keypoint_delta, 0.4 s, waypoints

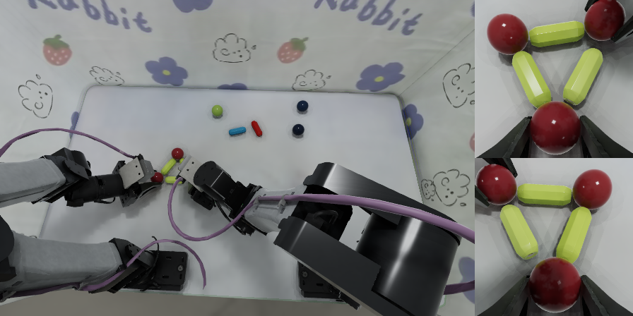R -126 585 144, -64 65 41, 53 -1 85, 35. L -242 583 145, 63 71 32, 45 0 -89, 35. Camera 606, -2 94 33, 100 2 0

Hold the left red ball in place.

R494502494504498510492499490 L500500500494500511505500489
